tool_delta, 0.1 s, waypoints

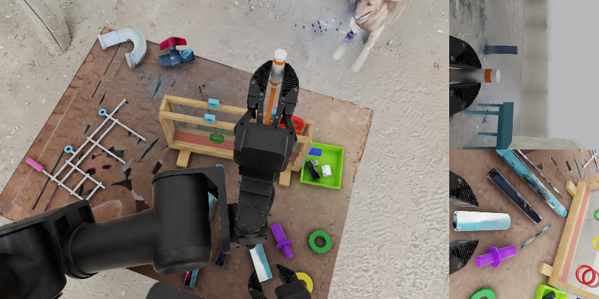R 88 803 64, -19 71 68, 96 0 28, 43. L 82 490 340, 21 0 98, 98 -1 -21, 18. Camera 845, 0 92 39, 100 0 0

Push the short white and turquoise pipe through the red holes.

R483497515500499500499 L450499500500499501482
